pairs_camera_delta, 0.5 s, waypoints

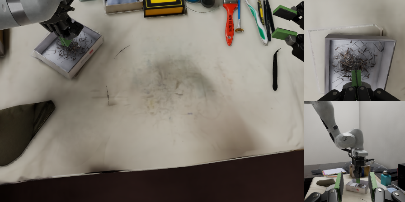R 243 -149 717, -94 -26 -21, 16 -91 39, 44. L -207 -150 926, 9 39 91, 88 39 -25, 0. Camera 841, 2 -39 -92

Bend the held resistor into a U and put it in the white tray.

R: grip=-1 | L: position x=+3 y=-4 z=+7 rotation rx=+0.9 ry=+0.8 rz=-0.1 grip=-1
